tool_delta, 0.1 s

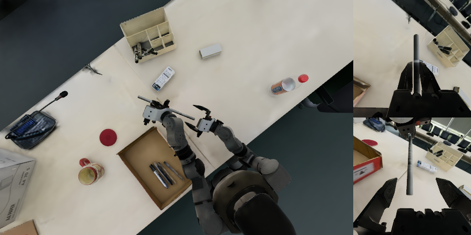R 64 790 53, -82 31 48, 40 -29 87, 81. L -108 758 105, -57 60 57, 39 -41 82, 12. Camera 901, 0 100 5, 100 0 0

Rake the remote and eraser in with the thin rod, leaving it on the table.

R505498502500501500501 L513512493497505499488
